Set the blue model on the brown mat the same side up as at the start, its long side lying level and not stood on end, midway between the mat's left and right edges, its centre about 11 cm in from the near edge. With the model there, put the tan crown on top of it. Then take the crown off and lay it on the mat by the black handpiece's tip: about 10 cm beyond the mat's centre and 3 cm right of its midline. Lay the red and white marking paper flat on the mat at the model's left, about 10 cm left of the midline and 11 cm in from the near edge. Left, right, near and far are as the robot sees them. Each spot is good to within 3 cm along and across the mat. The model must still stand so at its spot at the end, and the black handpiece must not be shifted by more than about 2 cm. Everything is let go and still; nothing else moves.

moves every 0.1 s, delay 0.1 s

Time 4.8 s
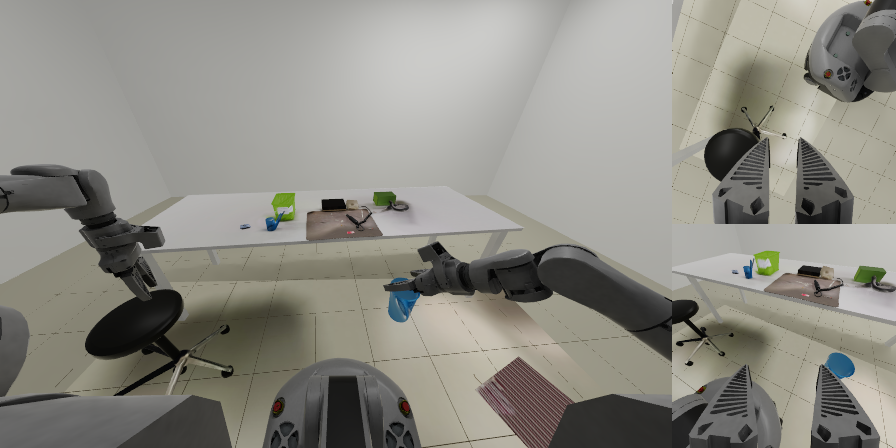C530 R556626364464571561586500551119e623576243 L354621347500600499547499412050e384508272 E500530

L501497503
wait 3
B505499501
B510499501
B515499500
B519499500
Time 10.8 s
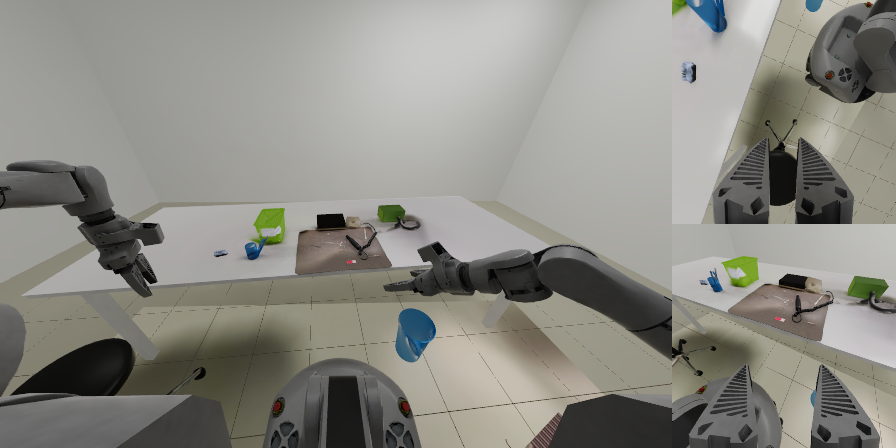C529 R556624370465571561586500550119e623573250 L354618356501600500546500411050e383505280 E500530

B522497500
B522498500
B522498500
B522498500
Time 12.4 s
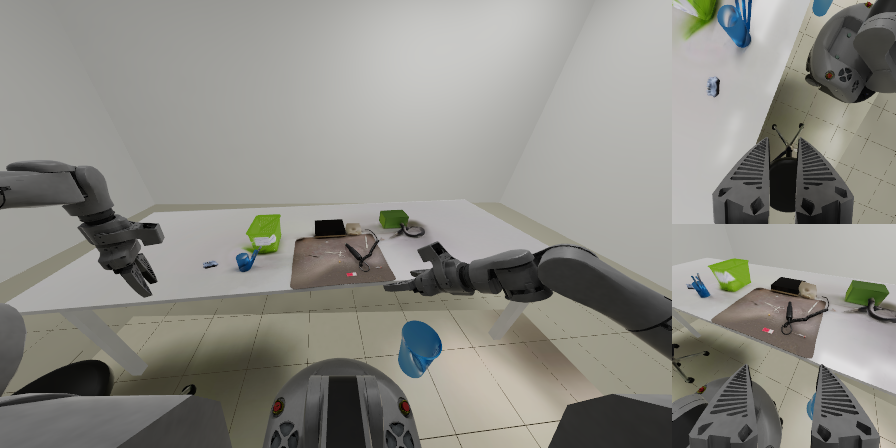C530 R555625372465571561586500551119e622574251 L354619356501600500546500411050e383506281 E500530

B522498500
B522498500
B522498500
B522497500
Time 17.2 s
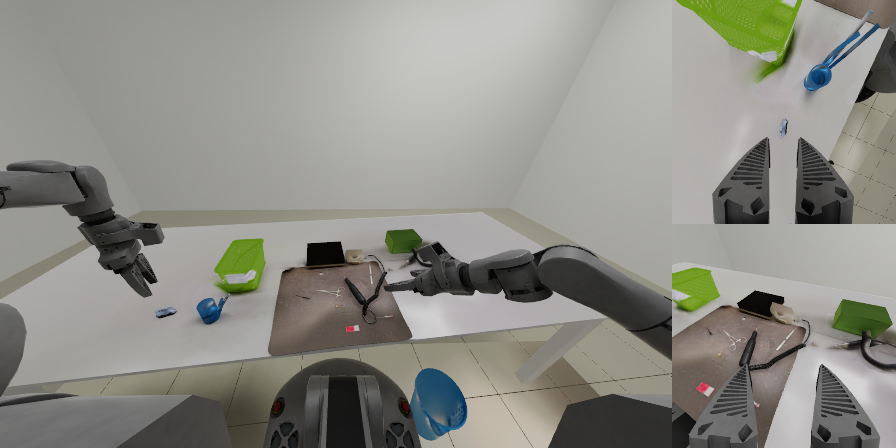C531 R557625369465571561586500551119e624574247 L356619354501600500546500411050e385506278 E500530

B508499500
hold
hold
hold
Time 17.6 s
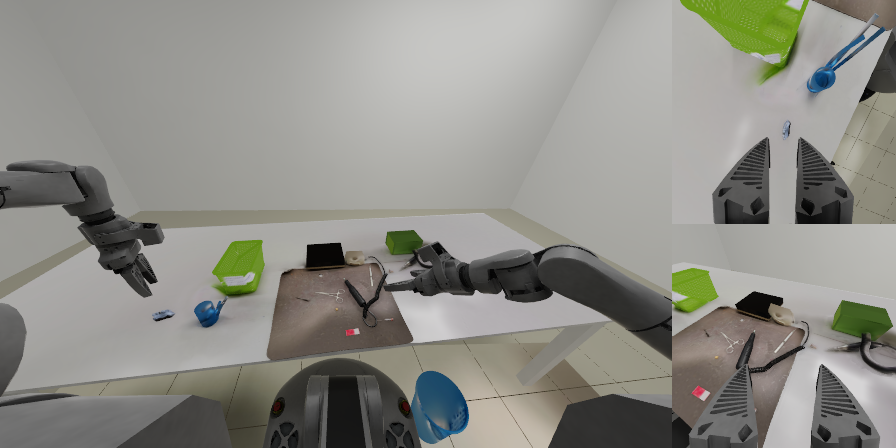C530 R553629371464571561586500551119e621578251 L352623355501600500547500412050e381510280 E500530

hold
L499515498499502500500
L498530496499504500500
L498536493499504500500
L499524494
L500520495499502500500
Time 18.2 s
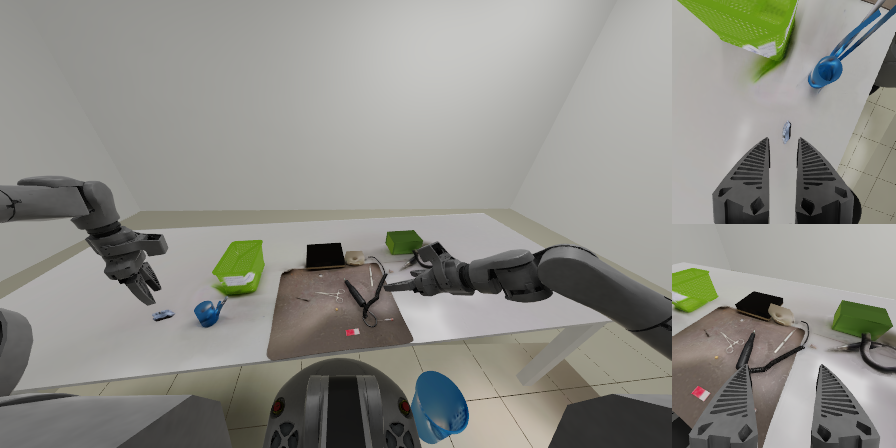C530 R553629371464571561586500551119e621578251 L351633353500600500543500410050e382512282 E500530

L500519497499503500500e505499512
L499519495e506498513
L498507505501502500500
L500507504
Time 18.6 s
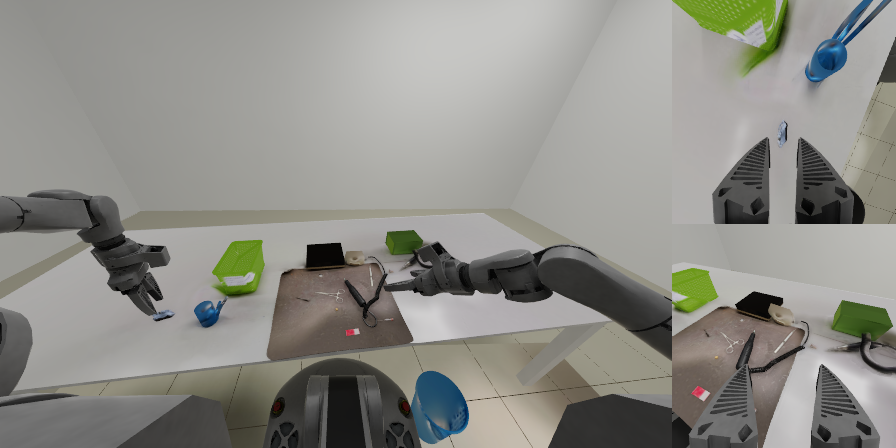C530 R553629371464571561586500551119e621578251 L351640352501600499540499408050e383513286 E500530

L500509499500501500500
L500508498
L500507498e505496508
L501507498500501500500e506495510
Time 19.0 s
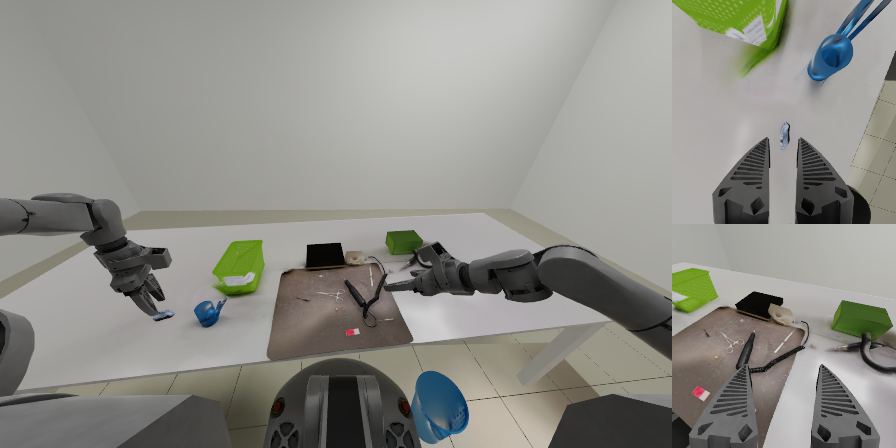C530 R553629371464571561586500551119e621578251 L351645350501600498540498408050e384513287 E500530

L500499508
L501501506
L500503500
L500502499
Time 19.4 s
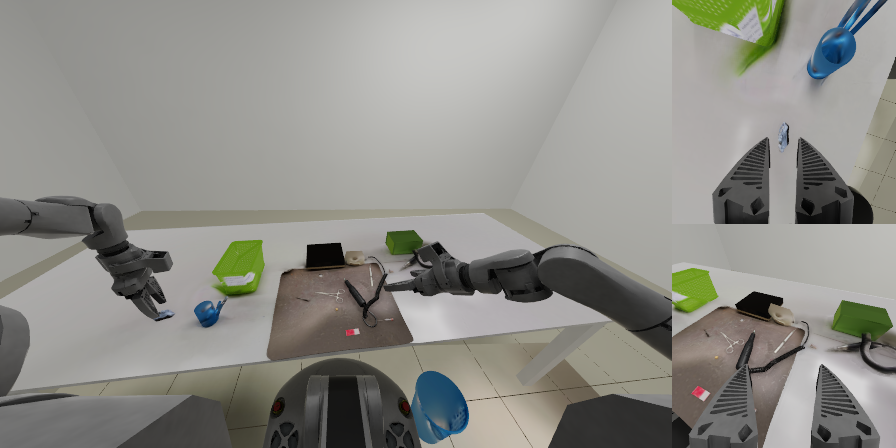C530 R553629371464571561586500551119e621578251 L350645352500600499538499408050e385512289 E500530

Le503499504
Le503499504
L500498504
hold
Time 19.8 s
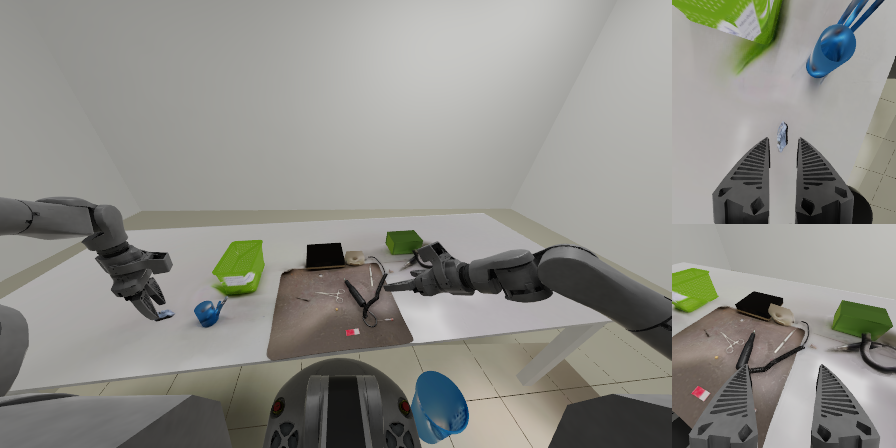C530 R553629371464571561586500551119e621578251 L351645352500600500538500408050e386512290 E500530

L500501498
hold
hold
hold
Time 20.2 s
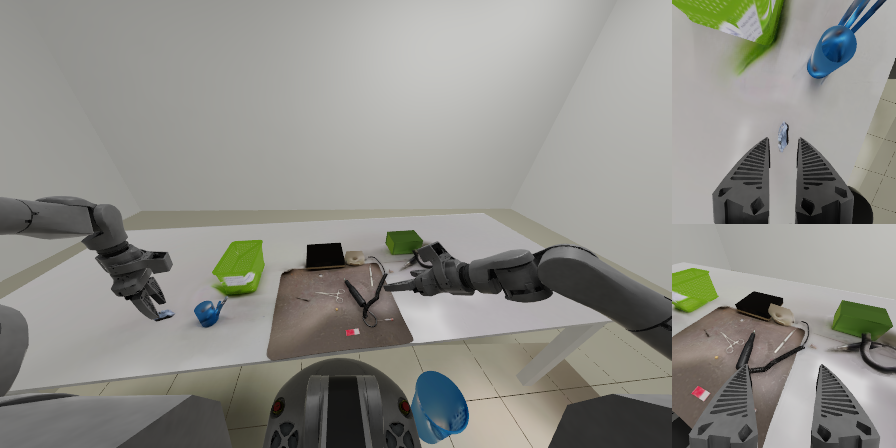C530 R553629371464571561586500551118e621578251 L350645352500600499539499408050e386512290 E500530

hold
hold
L500507500
L500512500
L499513499499501500500
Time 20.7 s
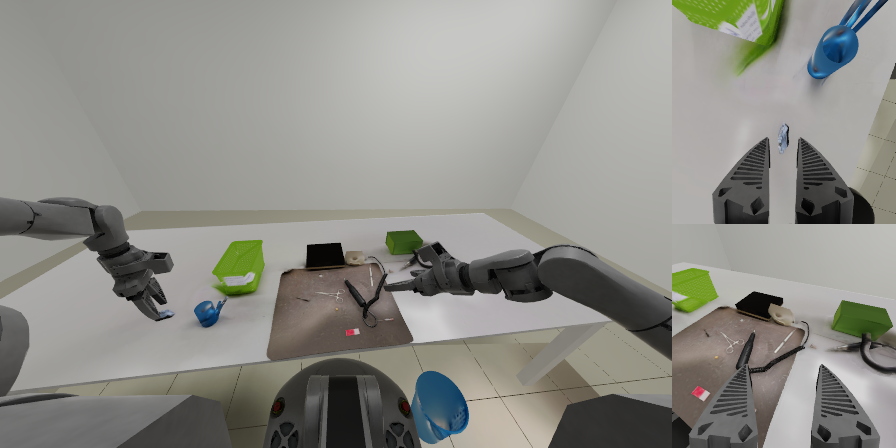C530 R553629371464571561586500551118e621578251 L351647352500600500538500408050e386513291 E500530

L500508499
L499507499
L499507501
L499507500
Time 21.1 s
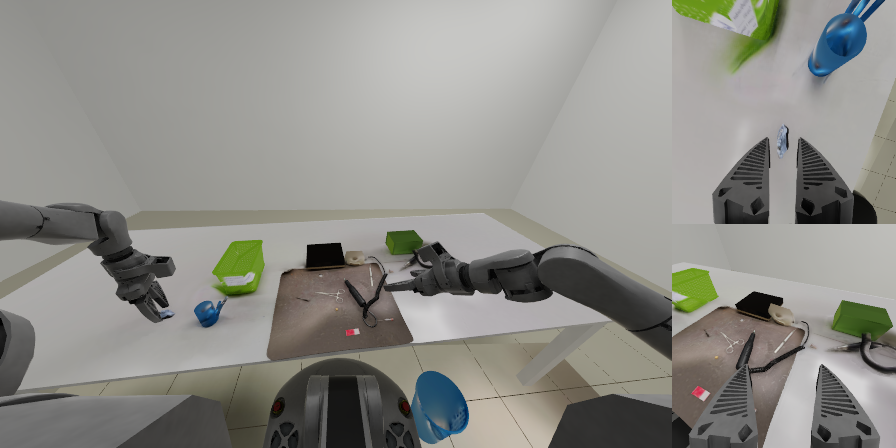C530 R553629371464571561586500551118e621578251 L351650352501600499538499407050e387515293 E500530

L500506499
L500505500
L500505501
L499505501
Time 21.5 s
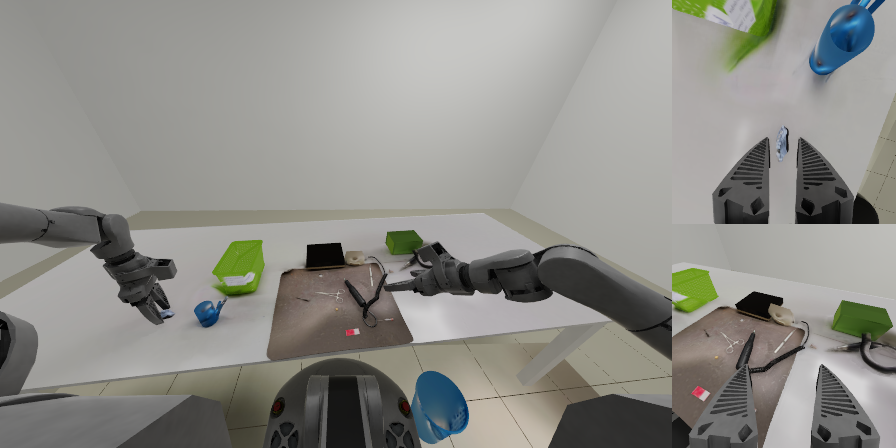C530 R553629371464571561586500551118e621578251 L351653352501600499537499407050e388516294 E500530

L499503500
hold
hold
hold
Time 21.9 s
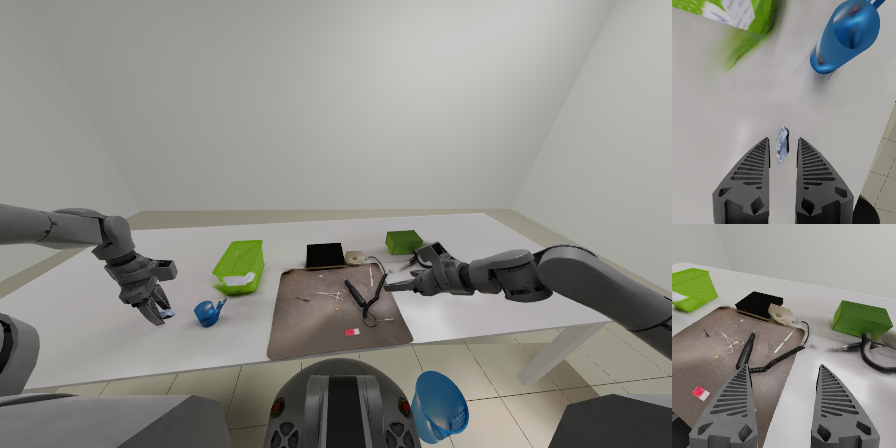C530 R553629371464571561586500551118e621578251 L351653351500600499537499407050e388517295 E500530

L499500501501500500495
L500500501501500500495
L500500500500500500494
L499500499500500501494
L499500499500500500494
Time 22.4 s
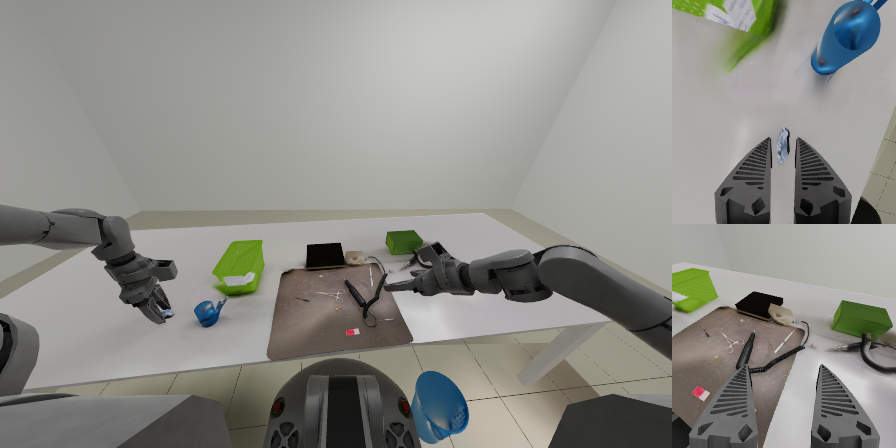C530 R553629371464571561586500551118e621578251 L351653352501600500537499407040e388517294 E500530

L498500499500500500494
L499501499500500500494
L501500500500500500494
L501500500500500500494
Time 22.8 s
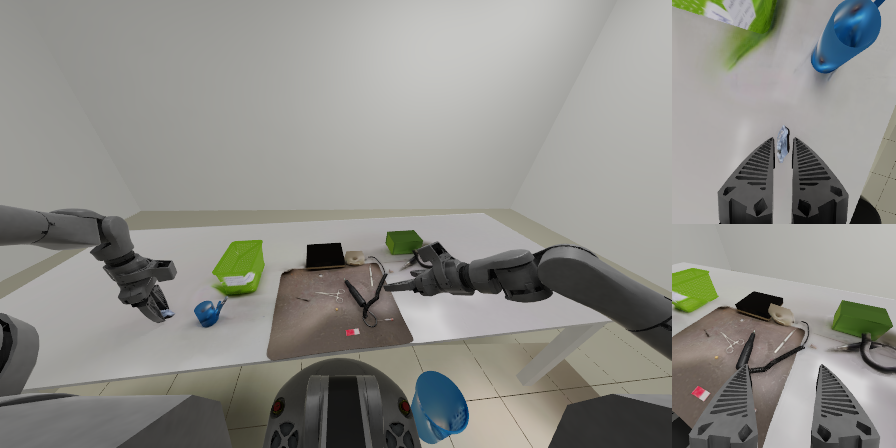C530 R553629371464571561586500551118e621578251 L351653352501600500537499407030e388517294 E500530

L499500500500500500494
L499500500500500500494
L500500500500500500494
L501500500500500500494
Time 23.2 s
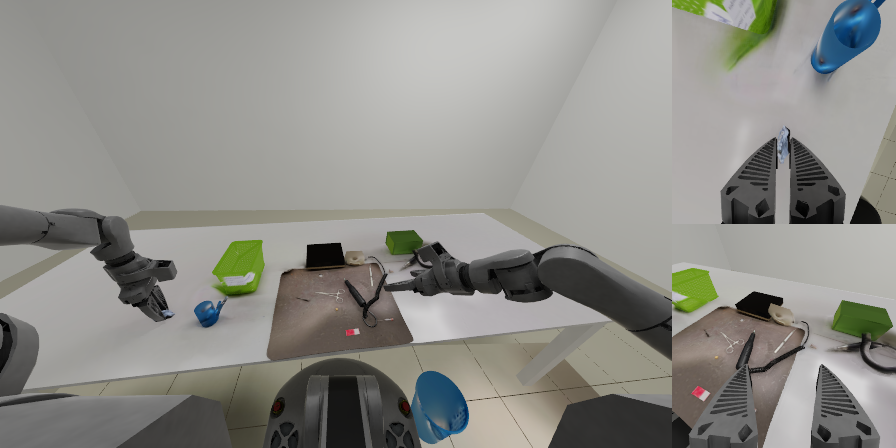C530 R553629371464571561586500551118e621578251 L351653352501600500538500407020e387517294 E500530

L500500500500500500494
L499500500500500500495
L499500500500500500495
L500501500500500500507
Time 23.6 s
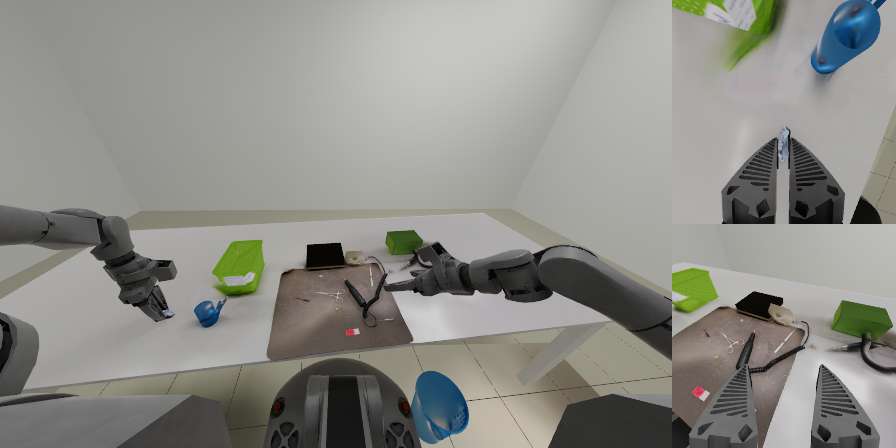C530 R553629371464571561586500551118e621578251 L351653352501600500538500407019e387517294 E500530

hold
hold
hold
L501483500
L501466500
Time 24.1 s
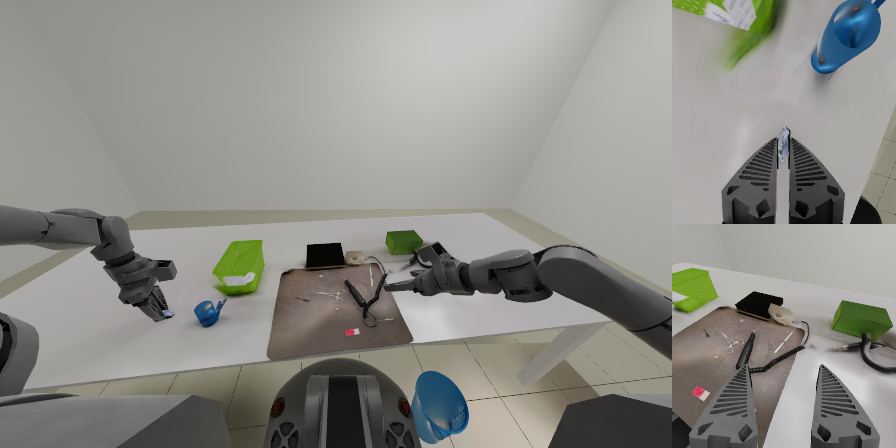C530 R553629371464571561586500551118e621578251 L351652351501600499537499407019e387515292 E500530

L506455504
L513452506501501500500
L527453506501502500500
L537454507502503500500
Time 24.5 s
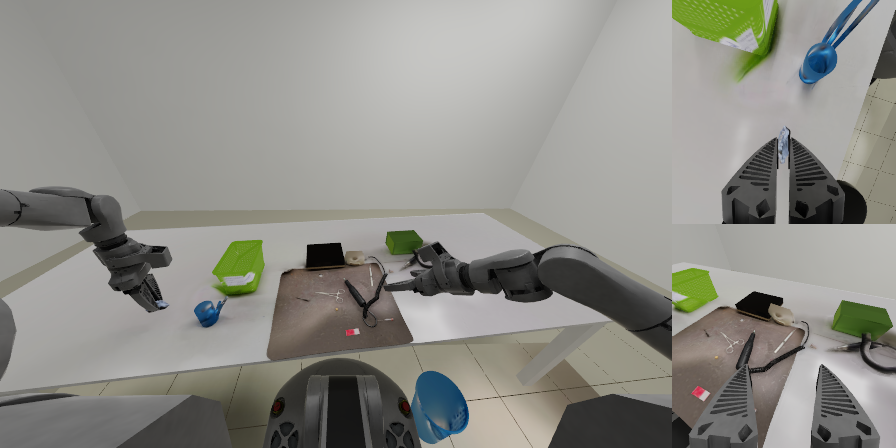C530 R553629371464571561586500551118e621578251 L356635350500600498536498407019e384507284 E500530

L543455507502504499500
L545455508502504499500
L546460506502503500500
L548463505502503500500e505476492
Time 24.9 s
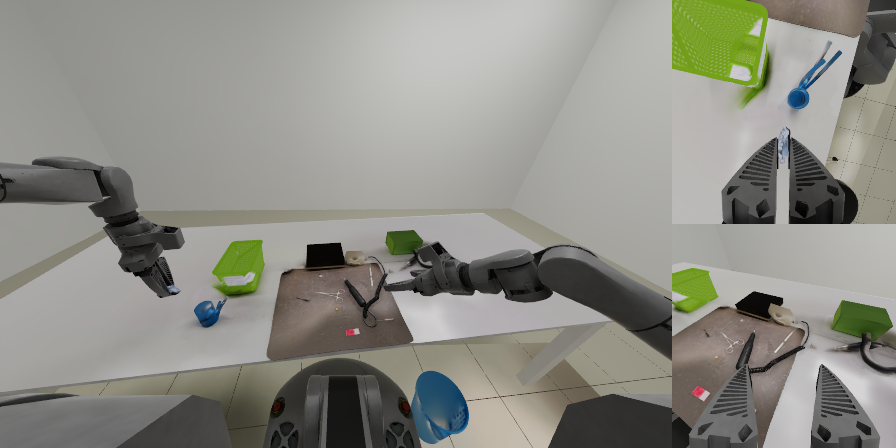C530 R553629371464571561586500551118e621578251 L374619351501600499531498405019e383500276 E500530

L543473503501503500500e508476498
L536477505501503501500
L534484502500503500500
L523490500
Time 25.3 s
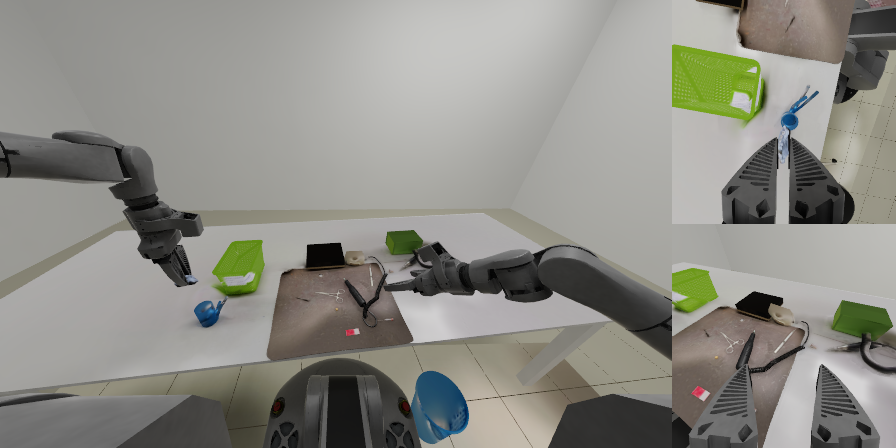C530 R553629371464571561586500551118e621578251 L390610352501600499527499404019e385493275 E500530

L524494499
L532494500500501500500e510484507
L537495499500503500500e512483509
L522496498
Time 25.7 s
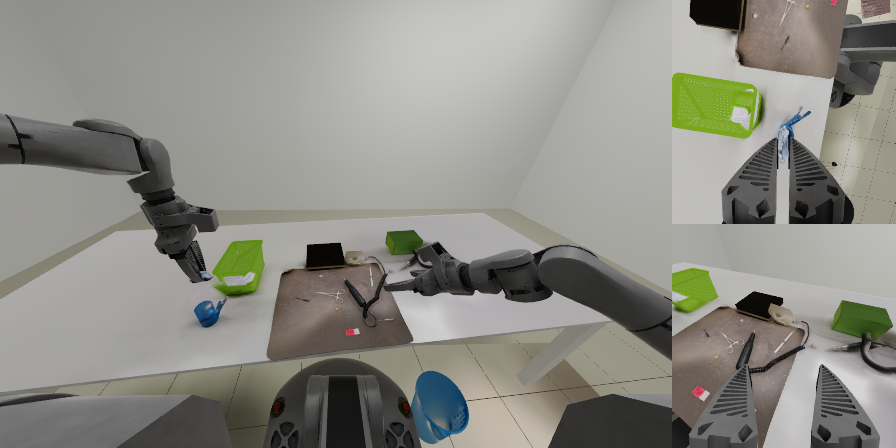C530 R553629371464571561586500551118e621578251 L402608353501600500524499403019e388489277 E500530

L523498498
L532499499500501500500
L536501497499503501500
L524502496
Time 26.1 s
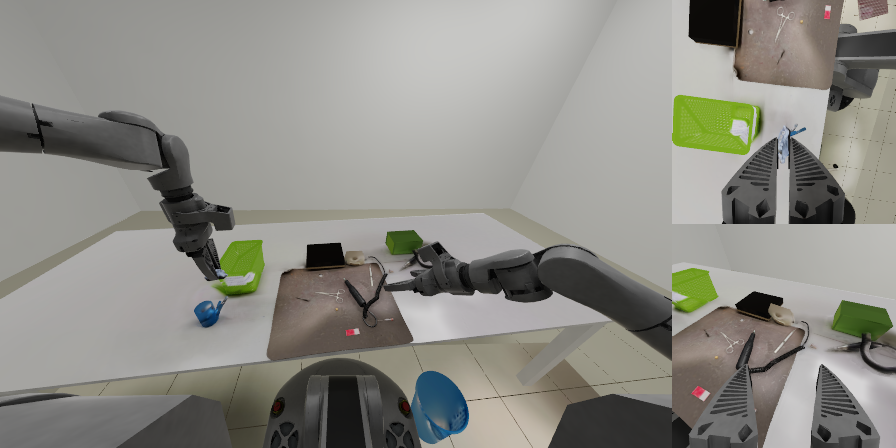C530 R553629371464571561586500551118e621578251 L414606353501600500522500402019e391485280 E500530

L524503495
L531503497499501500500
L535504496499502500500
L523505495
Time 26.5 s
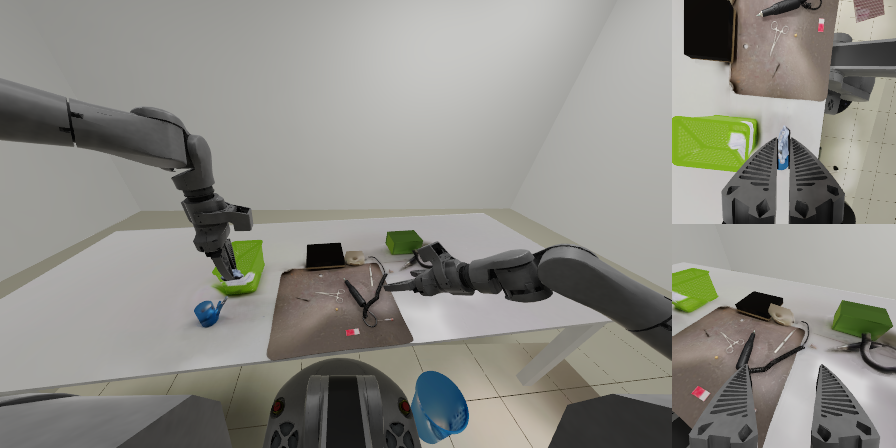C530 R553629371464571561586500551118e621578251 L425606353501600500520500402019e394484285 E500530

L523506495499502500500
L531506496
L535509495499502501500
L522508495
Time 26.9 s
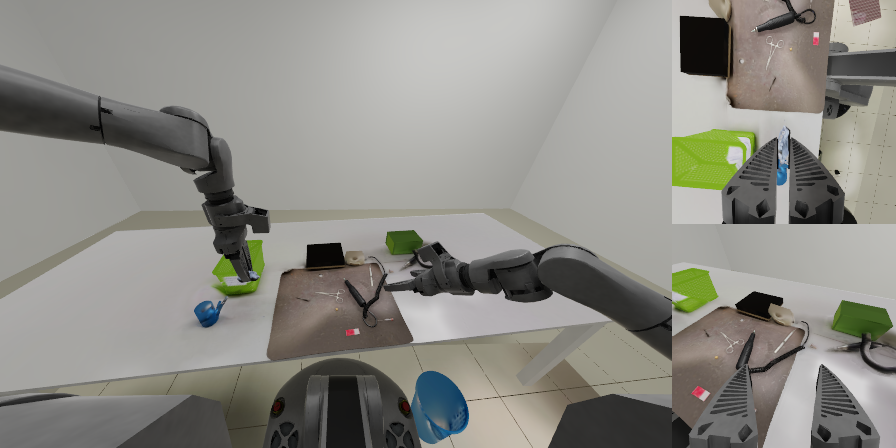C530 R553629371464571561586500551118e621578251 L437608353501600501517501402019e399483290 E500530

L522510494498502501500
L530510496
L534513494499502500500
L521510494
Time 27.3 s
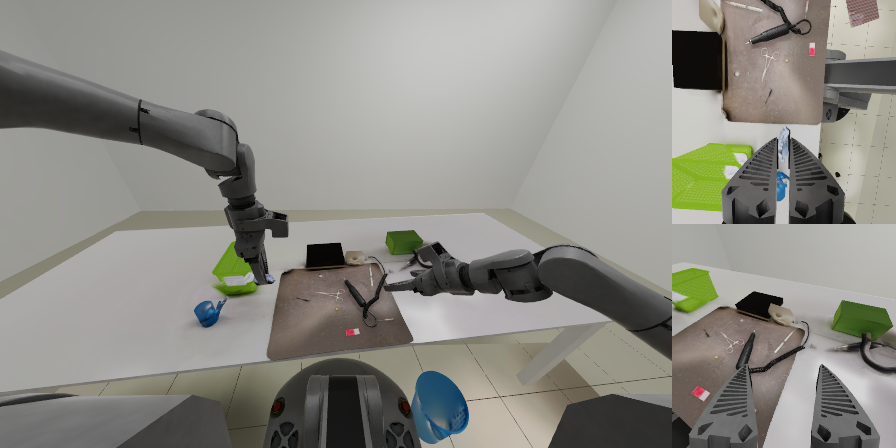C530 R553629371464571561586500551118e621578251 L449611352501600501515500401019e404483297 E500530

L521512494
L528513496499502501500
L531517494
L521512495
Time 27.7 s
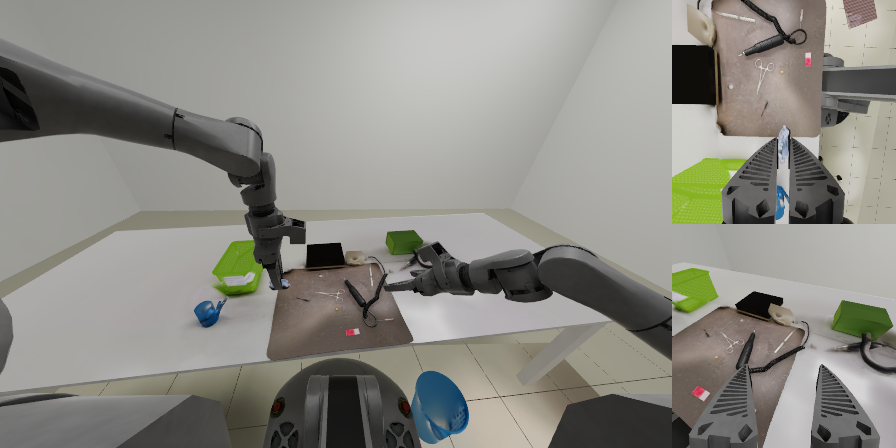C530 R553629371464571561586500551118e621578251 L460616351501600500512500401019e410485304 E500530

L520514495499501500500
L527515496499502500500e524502516
L532518494e530502519
L523511498
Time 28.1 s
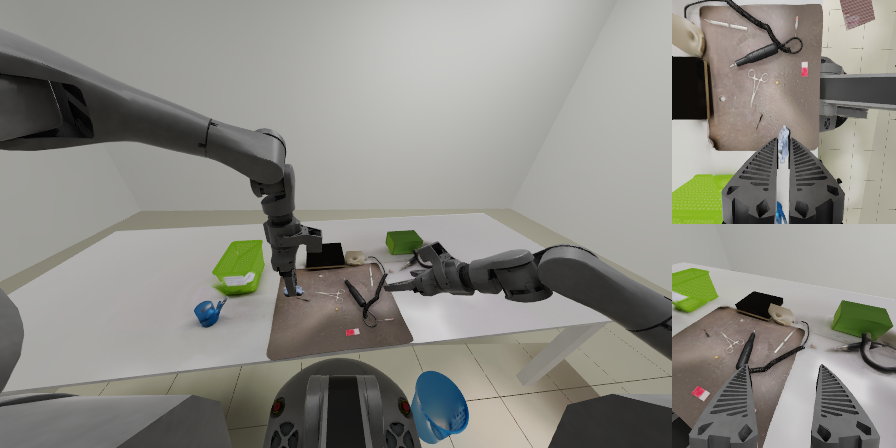C530 R553629371464571561586500551118e621578251 L470621350500600499511499401019e418487311 E500530

L522512497500502500500
L528515496
L532518494499502500500e532506515
L521513495e527500509
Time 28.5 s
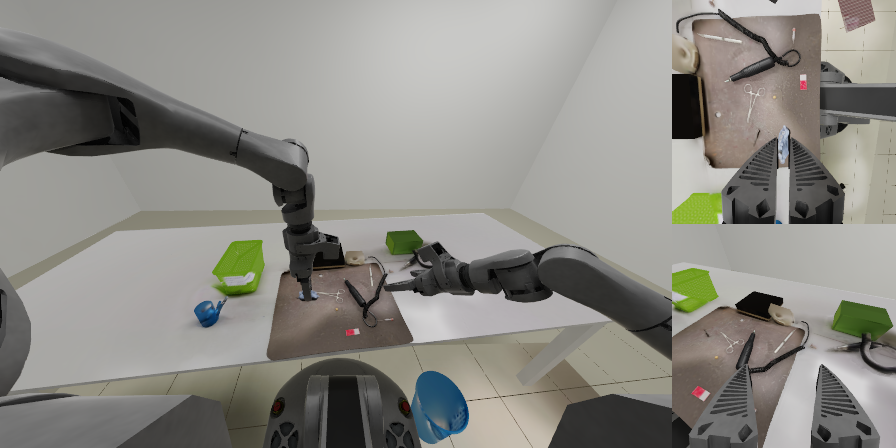C530 R553629371464571561586500551118e621578251 L480627349501600499509499400019e426490316 E500530

L523511498
L529514499500502500500
L531517495
L522513495
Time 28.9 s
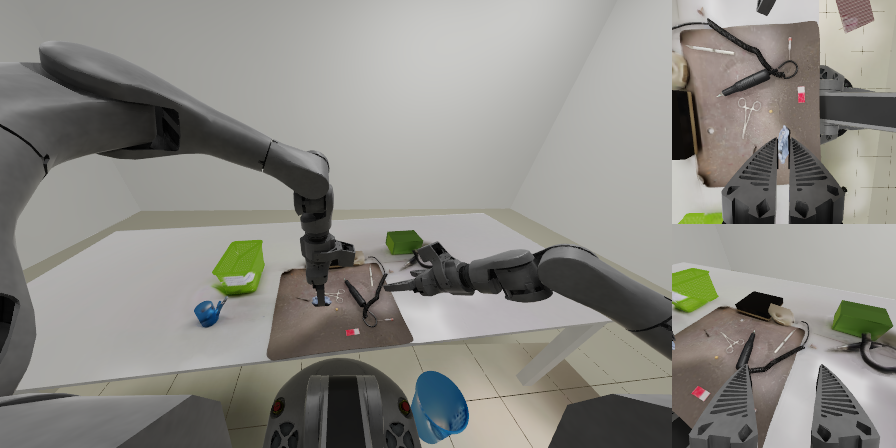C530 R553629371464571561586500551118e621578251 L491632349501600500506500400019e436492320 E500530

L513515496e521505505
L509517498e519505504
L510515500
L508513499500501500500
